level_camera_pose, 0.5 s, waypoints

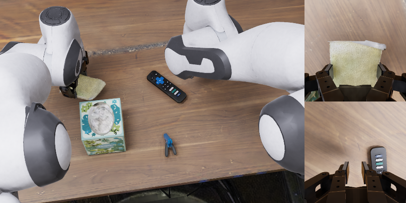R 123 1033 613, 0 100 0, -75 0 -67, 22. L -221 1067 584, 0 100 0, 32 0 95, 64. Camera 1133, 0 90 44, 100 0 0
R531758403500600500425500433022 L445767396500600500532500595064

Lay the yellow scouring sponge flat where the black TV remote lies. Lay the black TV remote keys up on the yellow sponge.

R512760402500600500430500429070 L445767396500600500532500595024
